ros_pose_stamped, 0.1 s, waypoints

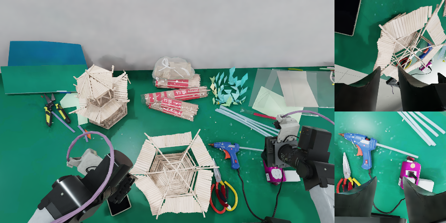R 253 -337 151, 58 8 -81, 12 -99 -1, 50. L 162 140 216, 37 -14 -92, 71 -60 37, 34. Camera 67 39 889, 44 -3 -90, -3 -100 1
right_pose: {position: {x: 0.2527, y: -0.3366, z: 0.1510}, orientation: {x: -0.951, y: -0.058, z: -0.304, w: 0.022}}
right_gripper: {position: 0.0503}
left_pose: {position: {x: 0.1622, y: 0.1402, z: 0.2162}, orientation: {x: 0.883, y: 0.425, z: 0.137, w: 0.146}}
left_gripper: {position: 0.0336}

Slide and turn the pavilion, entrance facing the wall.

right_pose: {position: {x: 0.2525, y: -0.3367, z: 0.1508}, orientation: {x: -0.951, y: -0.059, z: -0.303, w: 0.023}}
right_gripper: {position: 0.0506}
left_pose: {position: {x: 0.1589, y: 0.1517, z: 0.2130}, orientation: {x: 0.882, y: 0.425, z: 0.137, w: 0.150}}
left_gripper: {position: 0.0343}
